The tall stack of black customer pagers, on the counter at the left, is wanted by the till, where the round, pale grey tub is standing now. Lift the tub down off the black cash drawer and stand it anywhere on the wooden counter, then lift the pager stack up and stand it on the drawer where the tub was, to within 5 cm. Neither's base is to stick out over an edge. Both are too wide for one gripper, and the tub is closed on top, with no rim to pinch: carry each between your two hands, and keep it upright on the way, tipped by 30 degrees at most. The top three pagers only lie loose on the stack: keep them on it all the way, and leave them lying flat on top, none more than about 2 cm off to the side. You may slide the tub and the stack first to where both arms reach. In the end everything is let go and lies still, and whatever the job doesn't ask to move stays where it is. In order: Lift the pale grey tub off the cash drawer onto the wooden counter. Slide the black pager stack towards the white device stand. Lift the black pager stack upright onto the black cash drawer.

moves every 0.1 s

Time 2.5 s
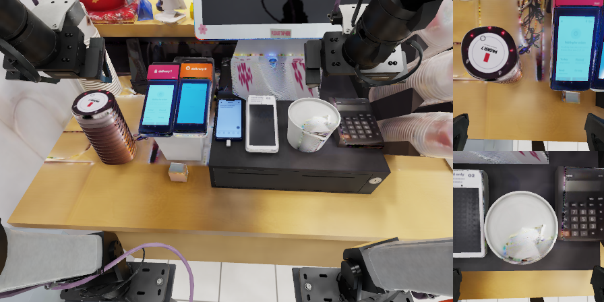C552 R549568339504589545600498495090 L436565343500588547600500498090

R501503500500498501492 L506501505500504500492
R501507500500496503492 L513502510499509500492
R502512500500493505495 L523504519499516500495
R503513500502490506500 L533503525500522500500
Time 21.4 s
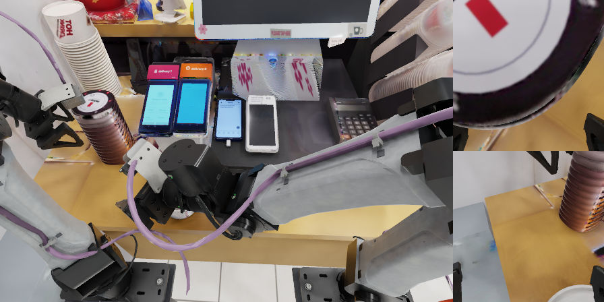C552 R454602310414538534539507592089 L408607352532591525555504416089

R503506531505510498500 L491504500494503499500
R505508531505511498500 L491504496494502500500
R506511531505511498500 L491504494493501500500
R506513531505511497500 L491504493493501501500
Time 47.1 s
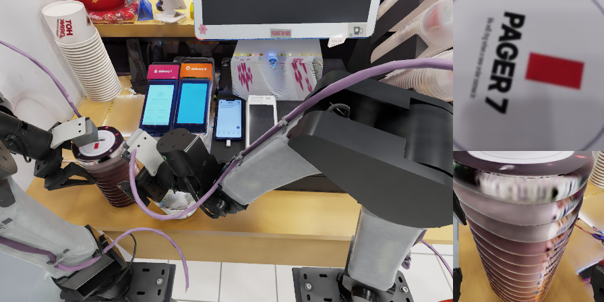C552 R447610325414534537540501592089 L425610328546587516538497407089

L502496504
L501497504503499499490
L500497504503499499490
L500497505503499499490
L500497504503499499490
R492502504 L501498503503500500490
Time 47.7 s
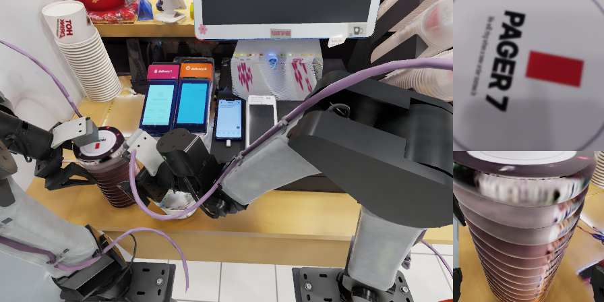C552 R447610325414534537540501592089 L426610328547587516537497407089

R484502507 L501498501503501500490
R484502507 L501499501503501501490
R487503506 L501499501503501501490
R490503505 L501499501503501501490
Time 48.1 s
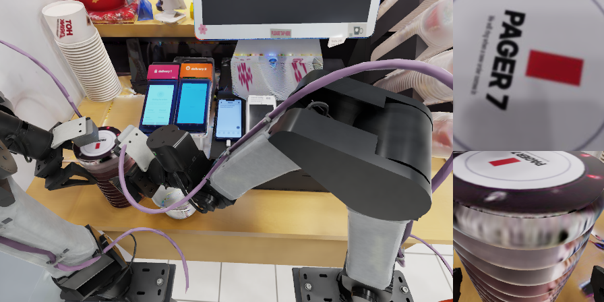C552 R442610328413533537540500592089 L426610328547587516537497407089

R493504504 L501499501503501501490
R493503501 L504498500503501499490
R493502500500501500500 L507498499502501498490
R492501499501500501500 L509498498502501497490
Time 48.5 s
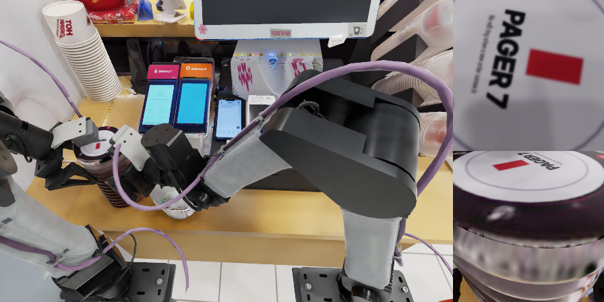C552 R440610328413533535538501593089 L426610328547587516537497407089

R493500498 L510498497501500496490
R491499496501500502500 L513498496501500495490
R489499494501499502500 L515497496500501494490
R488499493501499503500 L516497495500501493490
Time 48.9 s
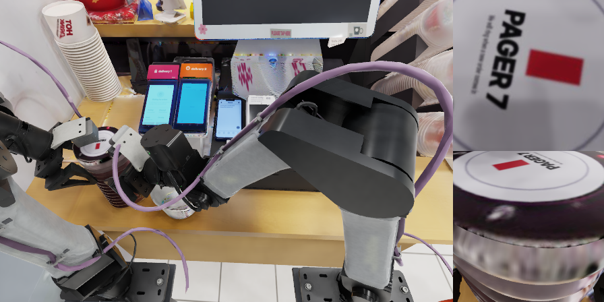C552 R439610328413533536538501593090 L426610328547587516537497407089

R489498493 L516497495500501493490
R489498493 L516497495500501493490
R490498494 L517497495499501493490
R490498494 L517497495499501493490
R490498494 L517497495499500493490
R490498494 L517497495499500493490
R490498494 L517497495499501493490
R490498494 L517497495500501493490
R490498494 L517497495500501493490
R490498494 L517497495499501493490
R490498494 L517497495499501493490
R490498494 L517497495499500493490
R490498494 L517497495499501493490
R490498497 L517497495499501493490
R490498500 L517497495500501493490
R489498500 L517497495499500493490
R489498500 L517497495499501493490
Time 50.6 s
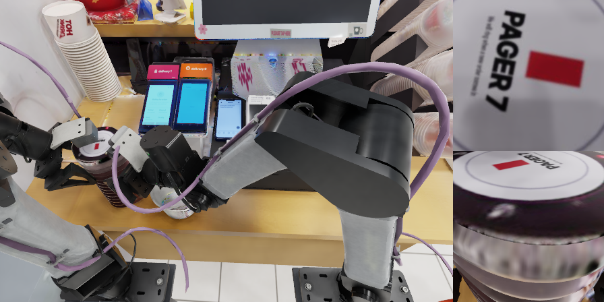C552 R439610328412532536538500592090 L425610328546587517537498407089

R490498498500499502484 L518497495499501493490
R491498497500499502484 L518496495499501493490
R493498498500500501485 L515497496500501494490
R495499498499501500490 L512497497500501495490
R498500498 L510497498501501497490
R499500498499502499490 L508497499
R499500497 L508497499
R499500497 L508497499
R499500497 L508497499
R499500497 L508497499
R499500497 L508497499
R499500497 L508497499
R499500497 L508497499
R499500497 L508497499
R499500497 L508497499
R499500497 L508497499
R499500497 L508497499
R499500497 L508497499
R499500497 L508497499
R493486496501499503490 L513494498501501494490
R488472494503496507490 L519491497501501491490
R486466493503495509490 L521489496501501490490
R488460489503490508490 L525481494499496488490
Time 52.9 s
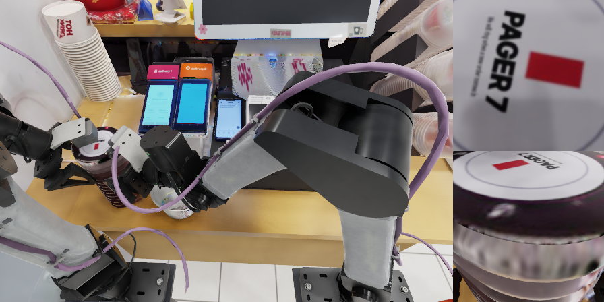C552 R439610328412532536538500593090 L425610328546587517537498407089

R488454484504483507490 L530472492498491486490
R493445481503478506490 L535458489498486485490
R498438477503474505490 L539446487498483485490
R503426476504472505490 L542432485499481485490
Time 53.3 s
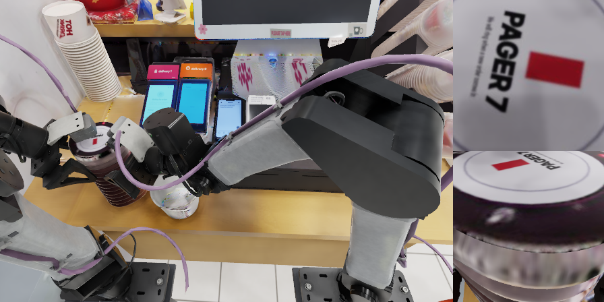C552 R441604327410535524527502596090 L427604326544588520548496412089

R506419476504472505490 L544422486500480485490
R502433477504477506490 L540437490501485485490
R507432478504480507490 L542438492503487486490
R512430478504482508490 L544439493505488487490
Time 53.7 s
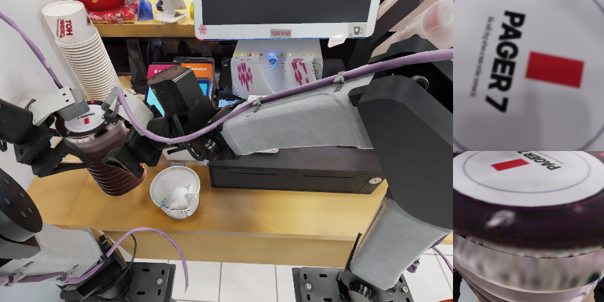C552 R445589327407535512513501599089 L431589324539588527560498420089

R522433479504487508490 L552443496505491488490
R530437480505491509490 L557448498506494488490
R531448480504494509490 L557460499504497487490
R533459479502497509490 L558470500502500486490
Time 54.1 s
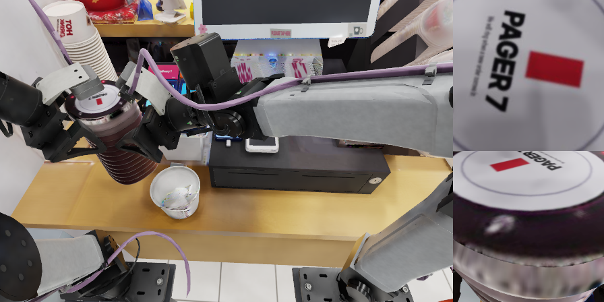C552 R456579327408536511512499599089 L442579324538588530561501421089

R534463480502500510490 L558473501503503487490
R532464482503502511490 L556473503505503488490
R532464483505502511490 L556470505508504489490
R532464485506503510490 L556469509510506489490
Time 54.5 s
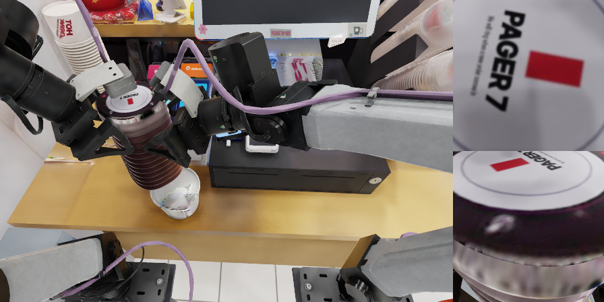C552 R470578324409538516519504598089 L456578321541589522555496417089

R531465489507504510490 L555468514512507489490
R531466490508504510490 L557467516513508488490
R531466491510504509490 L558466518515509488490
R532466492510505509490 L560464520516510488490
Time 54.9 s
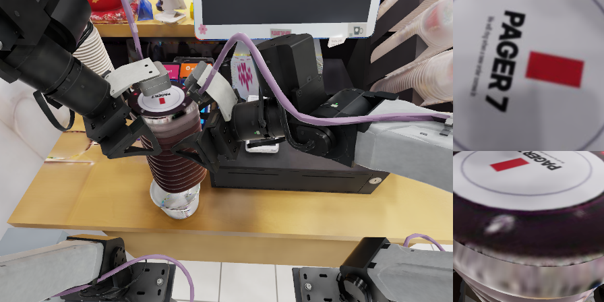C552 R483576321411539523527506596089 L469576319542589517548494412089

R532466494511504509490 L562463522516512487490
R532467497511504508490 L564464523516513486490
R532469498511504508490 L565465524516515485490
R532468499512503508490 L567464525516516485490
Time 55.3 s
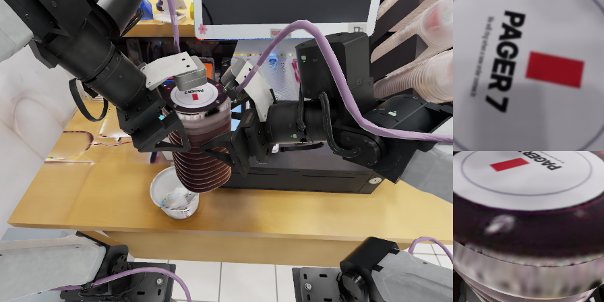C552 R496574319413539531536508593089 L482574319543589511539492408089

R533467501513503508490 L569463526516517485490
R531466501515501507490 L568463526516517485490
R531466504516501506490 L569464526516518484490
R532465506517501505490 L569464526516518484490
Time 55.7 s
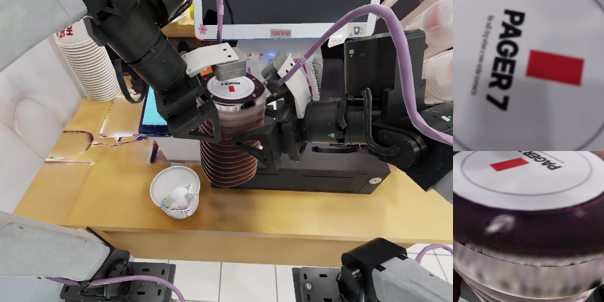C552 R509572321416539539546509589089 L495572322544590505528492404089

R528464507517500505490 L566464525516518483490
R529463509519501503490 L567464526516518482490
R530463511520502502490 L567465525515518482490
R528463511520502501490 L565466523515518482490
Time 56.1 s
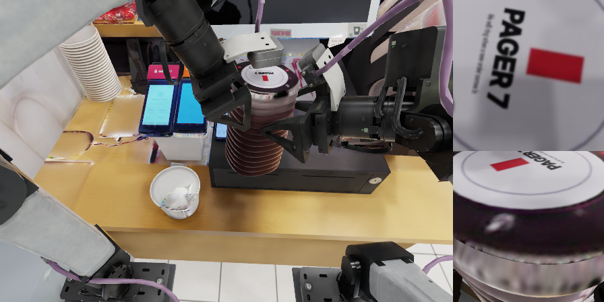C552 R522571325421537548554507584089 L508570328544590502518493402088

R529466514520503500490 L564470521513518482490
R530468515520503499490 L563474519512518483490
R530469517520503498490 L562477518510518483490
R532471519519504497490 L558481514508518485490
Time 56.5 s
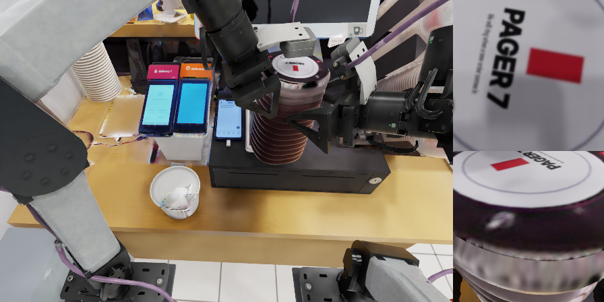C552 R534570330427537558563504578089 L520570334546589499507495400088

R533471520519505496490 L553484510505517487490
R531470518519505496490 L548485505504516489490
R528473518518505496490 L548486508507515487490
R526476519518504496490 L549486511510513484490
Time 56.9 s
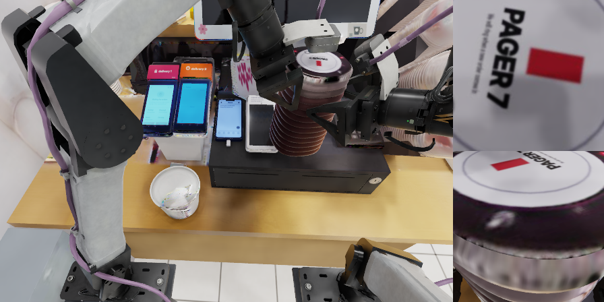C552 R544572334433537564569502572089 L530572340548588496499497400088

R526478520517504495490 L551485516513512482490
R520476518517503496490 L545483513513511482490
R517482517516503497490 L543487515512510484490
R514489516514503498490 L541491517511509486490
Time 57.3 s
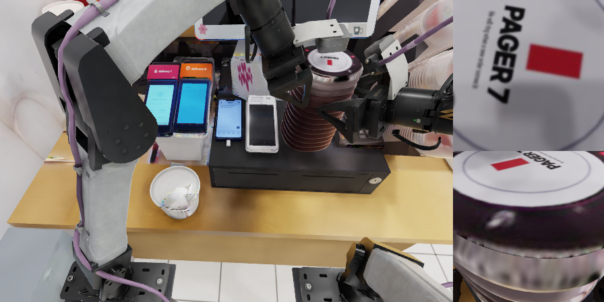C552 R549574338437537568572497569089 L536574344552585497495500400088

R512500514511503501490 L538501516509508490490
R510508513508502502490 L533509514506506493490
R505499510509501501490 L528501510506504492490
R504495509509500501490 L524498507507503493490
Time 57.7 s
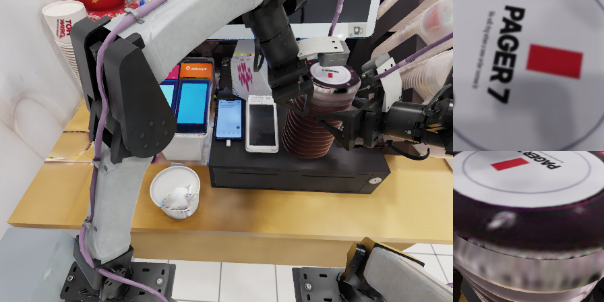C552 R552582339438537569575502566088 L539582346549587493492497400088

R503492508509500501490 L521496505507503493490
R503494507508500501490 L520499505506503494490
R502493506508500501490 L520497505506503493490
R503492506508500500490 L519497504506503494490
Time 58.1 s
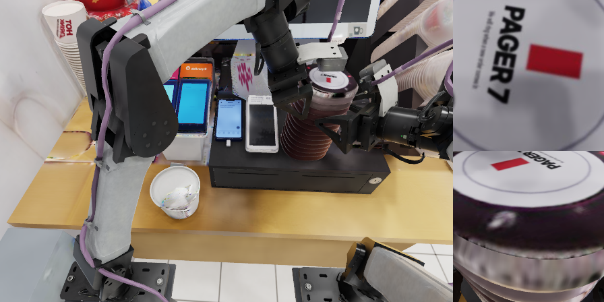C552 R552584339437537569575504566088 L539584346547588492492495400088

R503491506508500500490 L518497504506502494490
R503494505507501500490 L518500503506502494490
R503496505506501500490 L517503503505502495490
R503497505506501500490 L516503503505502496490
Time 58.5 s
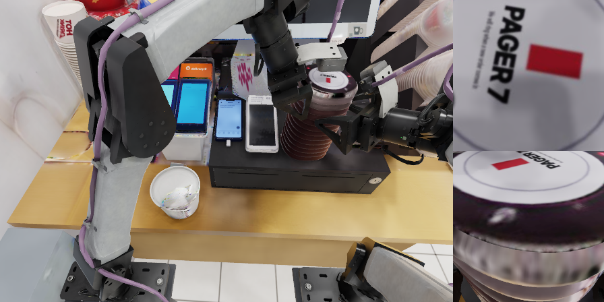C552 R552584339437535569574504567088 L539584346548588492492496400088

R502499504504501500490 L515505503504503496490
R501502504503502500490 L513508502504503497490
R501502504503502499490 L513508501504503497490
R502502504503502499490 L514508501504503497490
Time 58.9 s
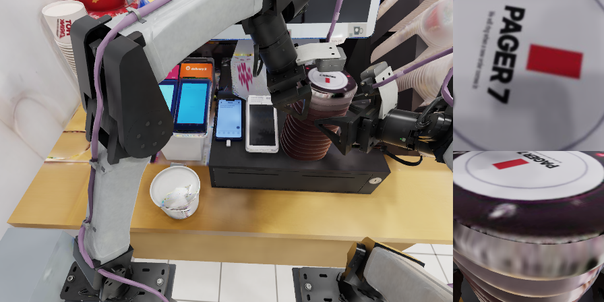C552 R552584339436533569574503567088 L539584346548587493492496400088

R503502504502503499490 L514507502504503498490
R503502504501503499490 L514507502504503498490
R504502504501503499490 L514507502504503498490
R504502504501503499490 L514507502504503498490
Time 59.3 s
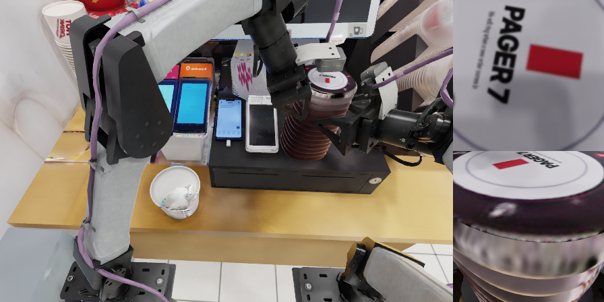C552 R552584339436533570574503567088 L539584346548587493492496400088

R504502504501503499490 L514507502504503498490
R503502504501502499490 L514507502504503498490
R503502504501502499490 L514507502504503498490
R504502504501503499490 L514507502504503498490
R504502504501503499490 L514507502504503498490
R503502504501502499490 L514507502504503498490
R503502504 L514507502504503498490
R503502504501503499490 L514507502504503498490
R502500502501501499514 L508504500502502499514
R500498500500500500500 L501502497500501501500
R502498497500501500500 L498500497
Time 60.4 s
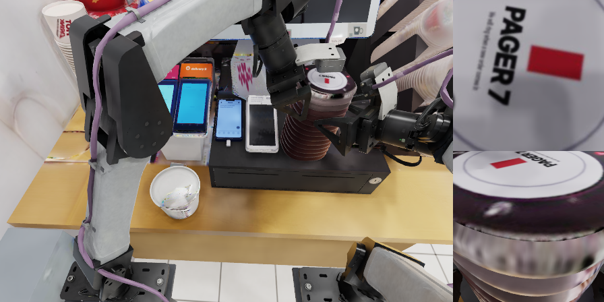C552 R551585339436533569574504567089 L538585345548588492492495400089

R504497495500503500500 L494498499
R507494489501509499500 L487494501502500500500
R510492483502514499500 L479490502503499499500
R508491478500518500500 L473485503504497498500
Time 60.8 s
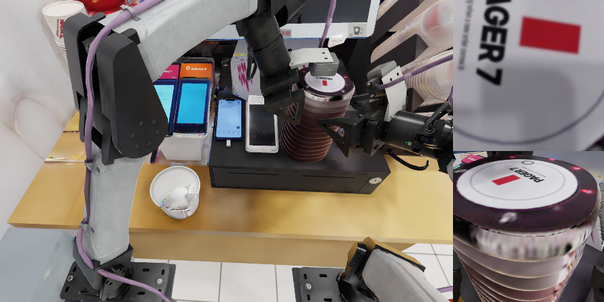C552 R553582337440532573577499563089 L535586343546588488492490401089

R504497478497519503500 L473479506506495497500
R502502481494518505500 L478476513510494496500
R503508486492514506500 L486478522514494496500
R502502487491515507500 L484476524514490496500
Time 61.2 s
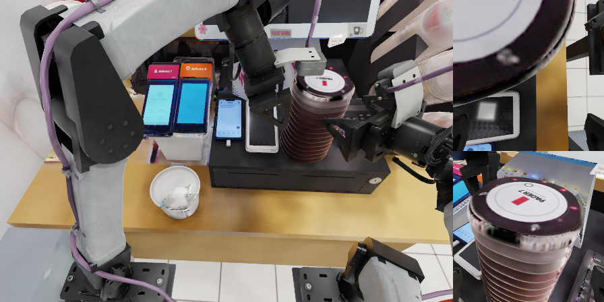C552 R554576331454529584587494549089 L527582337545588482494483402089

R500495486491516507500 L481473522514487497500
R499494487493513506500 L485476523514488497500
R500496491495509505500 L491479526515490497500
R503505497494506505500 L496487529515492498500
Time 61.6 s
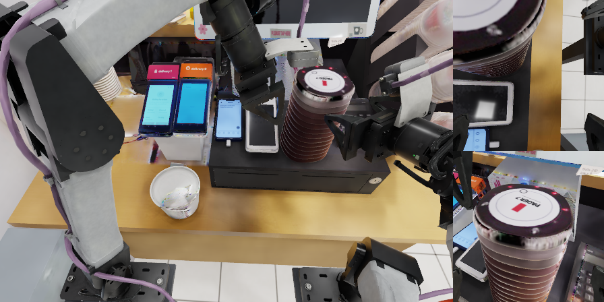C552 R553573328462529588591497541089 L523577334547587485499483401089

R502509497494504504500 L498493531514493499500
R500507497495503503500 L499494531514494499500
R500506497496502503500 L499494531514494499500
R499504498497502503500 L500494530514495498500
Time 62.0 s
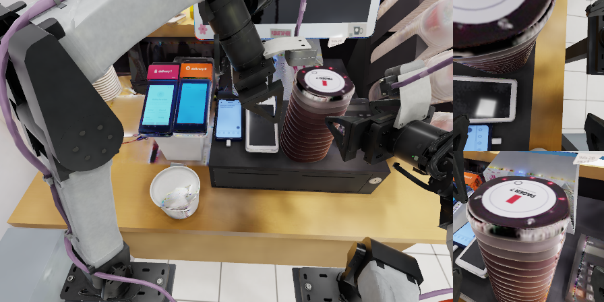C552 R554574328464532587592501538089 L522577336546588488502485401089

R499502498 L502493526513496498500
L503493520511497498500
L504493513508499498500
L504494508506500497500
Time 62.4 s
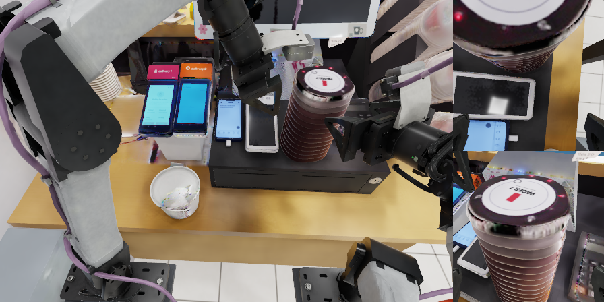C552 R554574327464532588593502537089 L522576341546589496505493400089

L503495504503500498500
L502497502
hold
hold
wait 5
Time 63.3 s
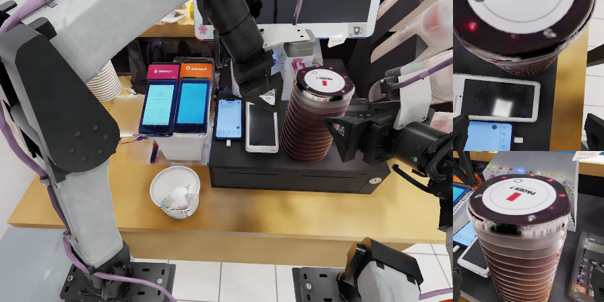C552 R554575327464532588593503537089 L523575342548588499505496400089

hold
hold
hold
hold
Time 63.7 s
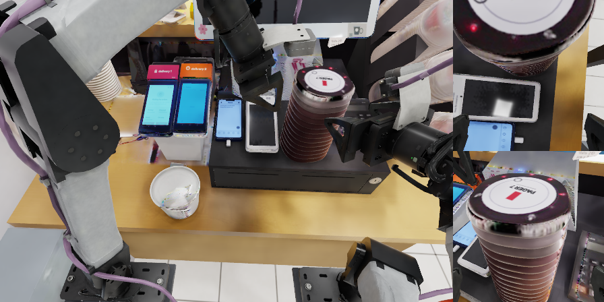C552 R554575327464533587593503537089 L523575343548588499505496400089

hold
hold
hold
hold
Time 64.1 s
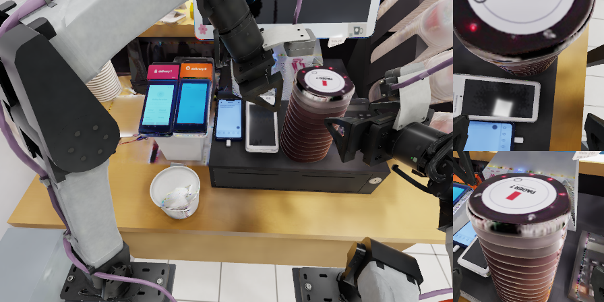C552 R554575327464533587593503537089 L523575343548588499505496400089

done
